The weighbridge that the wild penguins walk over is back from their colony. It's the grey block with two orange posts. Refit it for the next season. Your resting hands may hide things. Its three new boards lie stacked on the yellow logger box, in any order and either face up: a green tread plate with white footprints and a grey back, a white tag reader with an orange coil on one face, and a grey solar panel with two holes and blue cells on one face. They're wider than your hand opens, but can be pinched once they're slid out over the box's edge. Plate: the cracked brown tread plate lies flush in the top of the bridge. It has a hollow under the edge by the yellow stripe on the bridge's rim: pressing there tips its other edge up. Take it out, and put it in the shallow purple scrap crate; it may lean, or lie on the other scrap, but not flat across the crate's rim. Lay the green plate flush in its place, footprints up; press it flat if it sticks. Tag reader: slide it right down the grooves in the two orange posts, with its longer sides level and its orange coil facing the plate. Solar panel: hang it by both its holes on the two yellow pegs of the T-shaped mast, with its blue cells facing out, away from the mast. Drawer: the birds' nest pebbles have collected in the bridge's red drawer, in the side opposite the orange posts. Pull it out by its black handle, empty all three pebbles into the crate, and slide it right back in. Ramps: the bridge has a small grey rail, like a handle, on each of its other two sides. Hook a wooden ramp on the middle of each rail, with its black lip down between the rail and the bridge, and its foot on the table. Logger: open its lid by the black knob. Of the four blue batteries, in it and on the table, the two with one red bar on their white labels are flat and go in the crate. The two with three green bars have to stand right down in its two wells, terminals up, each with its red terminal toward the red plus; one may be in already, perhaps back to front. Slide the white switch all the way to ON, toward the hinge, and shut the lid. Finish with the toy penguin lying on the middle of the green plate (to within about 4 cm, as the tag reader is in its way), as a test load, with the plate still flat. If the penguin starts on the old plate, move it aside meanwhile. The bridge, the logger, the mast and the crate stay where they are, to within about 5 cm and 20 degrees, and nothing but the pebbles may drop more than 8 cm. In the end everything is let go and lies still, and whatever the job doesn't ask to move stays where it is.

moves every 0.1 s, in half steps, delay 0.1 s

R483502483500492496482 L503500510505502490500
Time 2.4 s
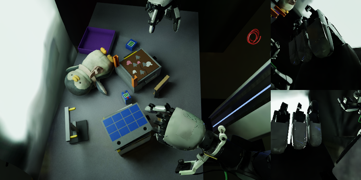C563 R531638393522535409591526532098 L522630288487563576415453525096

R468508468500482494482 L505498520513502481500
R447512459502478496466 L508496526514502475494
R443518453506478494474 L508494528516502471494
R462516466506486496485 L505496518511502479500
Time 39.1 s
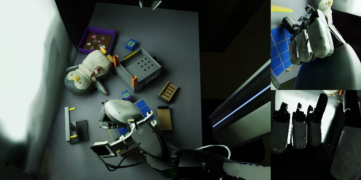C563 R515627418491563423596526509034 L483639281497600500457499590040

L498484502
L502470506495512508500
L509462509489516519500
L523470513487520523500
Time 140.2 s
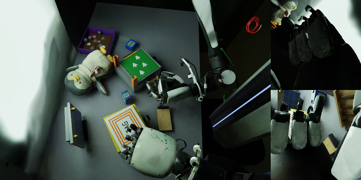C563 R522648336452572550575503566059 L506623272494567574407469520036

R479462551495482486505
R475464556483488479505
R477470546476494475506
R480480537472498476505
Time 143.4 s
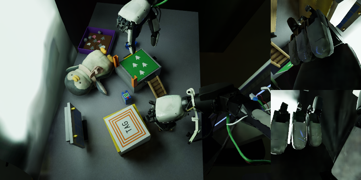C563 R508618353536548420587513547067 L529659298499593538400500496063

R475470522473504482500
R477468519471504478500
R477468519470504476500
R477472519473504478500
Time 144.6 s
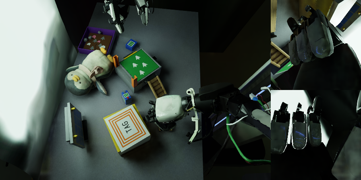C563 R499603362538495408593500538067 L529659298499593538400500496063

R492492504492500493500
R494496504494500494500
hold
hold
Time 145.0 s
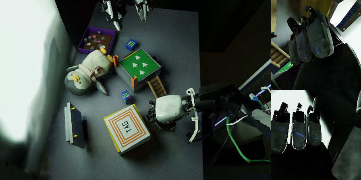C563 R498602363537489408593498538067 L529659298499593538400500496063

hold
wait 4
L502512494
L501526486
L503532482
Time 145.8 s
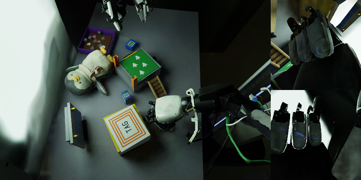C563 R498602363538489408592497538067 L528660298498592539400500496063

L503532484
L501524488
L501520490
L500516492
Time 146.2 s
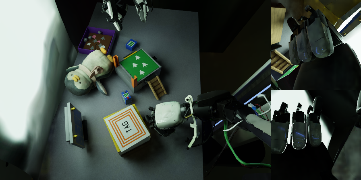C563 R498602363538489408592497538067 L529665295498592538400500495063

L502516494
L502510496
L502508498
L504508498498500498460
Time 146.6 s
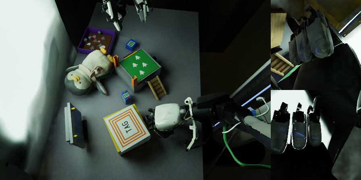C563 R498602363538489408592497538067 L528667294497592538400498496063

L504506498498500498460
L506506500500500498460
L508506500500502498460
L508506500500502498460
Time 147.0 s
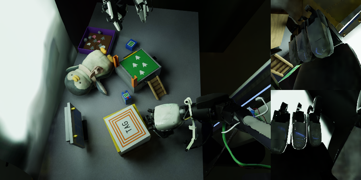C563 R498602363538489408592497538067 L528667294496592538400498496049

L506506500500500498460
L506488508
L505468516
L501454524
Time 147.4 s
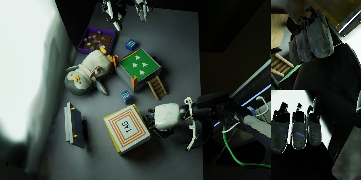C563 R498602363538489408592497538067 L529667294498593537400500496049

L492442527
L487458513
L488478503
L492490497
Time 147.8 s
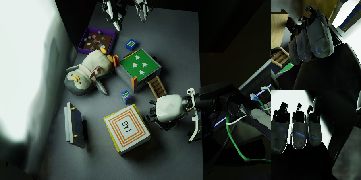C563 R498602363538489408592497538067 L530660299500592538400501497049

L492490497
L492490497
L492490497
L494492498
L496496500
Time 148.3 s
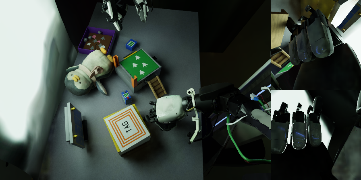C563 R498602363538489408592497538067 L529660298499593538400500496049

L496498500
L498498500
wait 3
L493492514510498501490
L488484531520496505490
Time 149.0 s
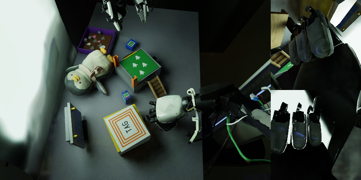C563 R498602363538489408592497538067 L529659299497592539400499495049

L483476541528494506490
L481474547533494508490
L479470549533494508490
L479470549533492508490
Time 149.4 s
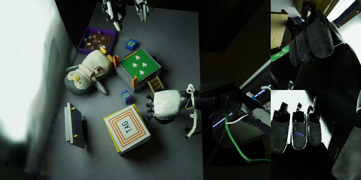C563 R498602363538489408592497538067 L525654307491581557401496490049

L479470549535492508490
L481470549535494508490
L481470549534494506490
L479468549532494506490
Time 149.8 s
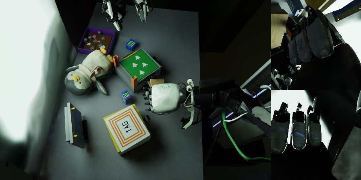C563 R498602363538489408592497538067 L521648317483563576402495483049

L477468548533494508490
L479468547535494508490
L479468545534494506490
L479466545534494506490
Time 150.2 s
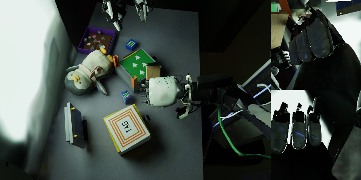C563 R498602363538489408592497538067 L517640327476541588403495476049

L477466546534492506490
L477468544534492506490
L477468544534494506490
L477468542535494508490
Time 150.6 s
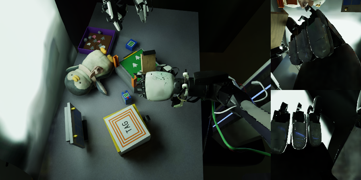C563 R498602363538489408592497538067 L512633335470516594405499469049

L477466542535494508490
L477468542534494506490
L477468542534494506490
L476468540535492508490
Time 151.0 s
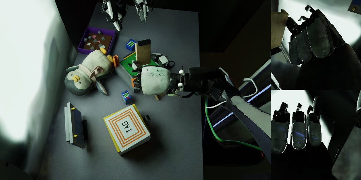C563 R498602363538489408592497538067 L507625342465490593406503465049

L477468542535494508490
L477468544535494508490
L480472539529496508490
L484478535524496507490
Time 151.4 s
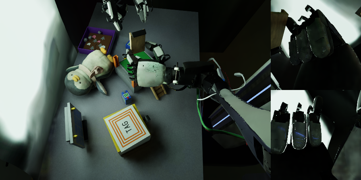C563 R498602363538489408592497538067 L502618349461466586408507461049

L491490521512498503490
L499498510
L500502504
hold
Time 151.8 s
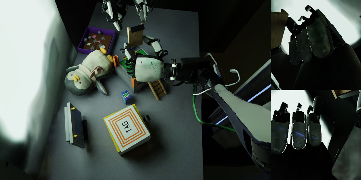C563 R498602363538489408592497538067 L500615352461458582408508461049

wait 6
R503500486504500504500
R508498473506500508500
R508496475504500506500
R511496479
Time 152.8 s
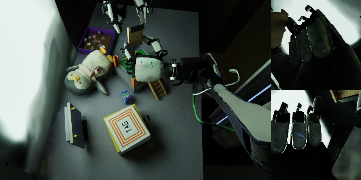C563 R498603360538492408593498538067 L500616353461458582408508461049

R507500482
R507500482
R505498488
R505498490
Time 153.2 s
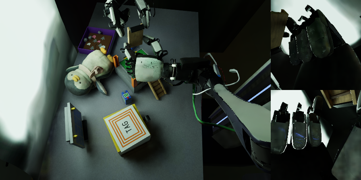C563 R500603357538493408592499538067 L500616353461458582408508461049

R505500488
R507498484
R505498486
R505498490
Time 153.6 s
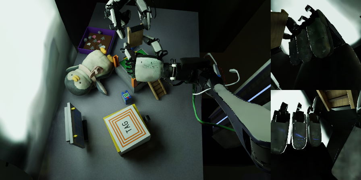C563 R501603355538493408593499538067 L500616353461458582408508461049

R504498494
R502498496498500502460
R502498498500500502460
R502496498500500500460
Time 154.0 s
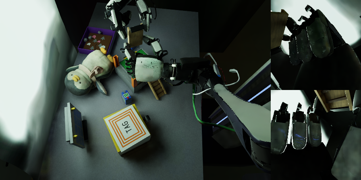C563 R501603354538493408593500538054 L500616352461458582409508460049

R500498498500500500460
R502500498500500500460
R502500498500500500460
hold
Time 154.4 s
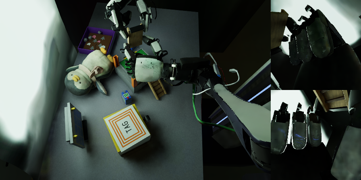C563 R501603354537493408593500538049 L500616352461458582409508460049

hold
hold
hold
L500500500500500500522
L500500500500500500522
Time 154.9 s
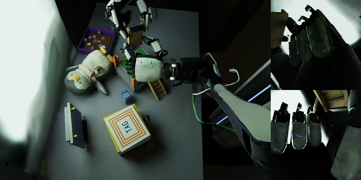C563 R501603354537493407593500537049 L500616352461458582409508460049

L500500500500500500518
L500502498502500498511
L500502498502500498507
L500502498500500500506
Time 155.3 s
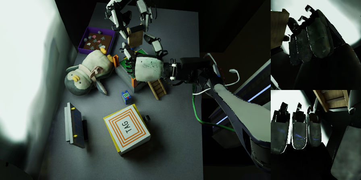C563 R501603354537493407593499537049 L500615353462458582408507461059

L500502498500500500505
L500500500500500500505
L507504482
L514508463
R497518508506498506490 L517512451
R493536514515496511490 L517510447
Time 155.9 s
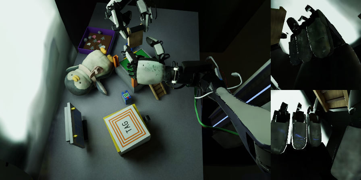C563 R501603354538494408593500538049 L502616349462457582408508461061

R489554523523494513490 L504510460490496499500
R488564527527492516490 L488512473480494495500
R486568529529490518490 L478512475473492492500
R486568529527490516490 L474514474469492490500
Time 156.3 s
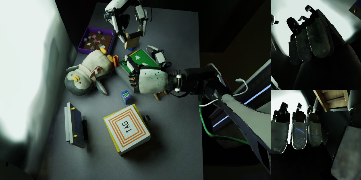C563 R499613359541513410591504542049 L502620342458467585410506458061

R491542517517494509490 L483506481484494493500
R493542514517494509490 L483506479484494493496
R489554523523492515490 L480516475473494488500
R491540517517494509490 L485508481484496493500
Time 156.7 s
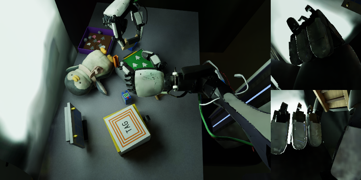C563 R497623363543531415588506547049 L498623338453486587412504453061

R491542519519494509490 L483506479484494493500
R490554525523490513490 L478516473473494488500
R491540517517494509490 L483506479483496491500
R491544521519494509490 L480506473484494493500
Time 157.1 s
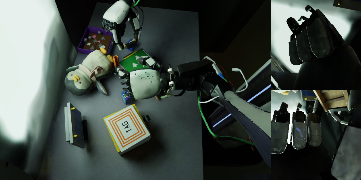C563 R494632368544546423585506552049 L495626334450503587413502450061

R488554527523490513490 L478516467473494488500
R491540519516494507490 L483508477483494491500
R491544521516494507490 L482506475485494491494
R488556525523490511490 L482516469475496486494
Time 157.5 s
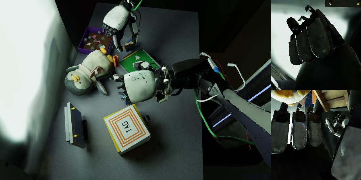C563 R492641373544559432582504557049 L492628329448519583415500447060

R491542519516494507490 L483508477483496491495
R495538514514494505490 L482506475483496491495
R493542516516492507490 L482518467473496486500
R493528512510496505490 L478518463473494482495
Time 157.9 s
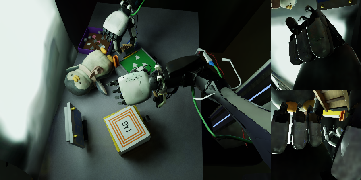C563 R490649377543569442579502561049 L489631323449538577416498446055

R500514504 L480518465473496482500
L482516467473498482495
L484518469473498480500
L484516469473498480500
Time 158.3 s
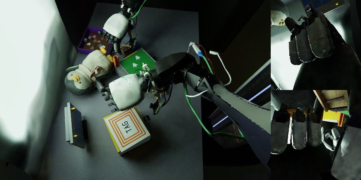C563 R490652378543572445578501562049 L486635315455561565417497444050

L486516473477498481500
L491510485487498489500
L493508486487498491500
L495508484485500489500
